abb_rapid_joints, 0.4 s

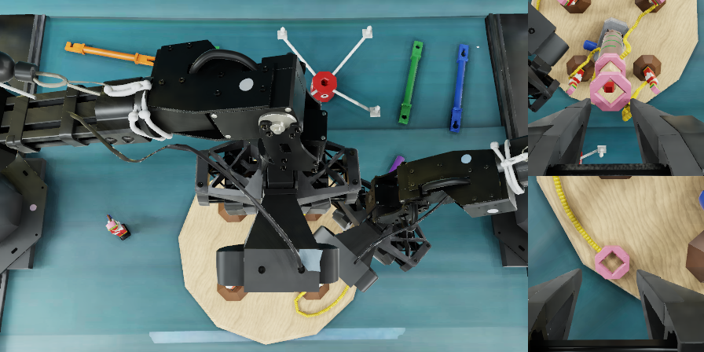R joints 4 2 37 12 44 -50, -51 -141 54, -14 12 -98, 70 71 -1, 41. L joints -2 26 -43 -10 107 83, -50 -5 277, -16 0 -99, -1 100 1, 29. Camera -160 12 775, 28 -1 -96, 0 -100 1
T_ROB_R: MoveAbsJ [4.3,1.6,36.9,12.1,44.1,-49.5], vmax, fine, tool0;
T_ROB_R: g_MoveTo 41.2;
T_ROB_L: MoveAbsJ [-2.2,25.8,-42.8,-10.1,106.5,83.2], vmax, fine, tool0;
T_ROB_L: g_MoveTo 28.8;

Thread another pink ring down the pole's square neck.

T_ROB_R: g_MoveTo 41.8;
T_ROB_L: MoveAbsJ [-2.1,26.0,-43.3,-9.0,106.7,83.4], vmax, fine, tool0;
T_ROB_L: g_MoveTo 18.6;
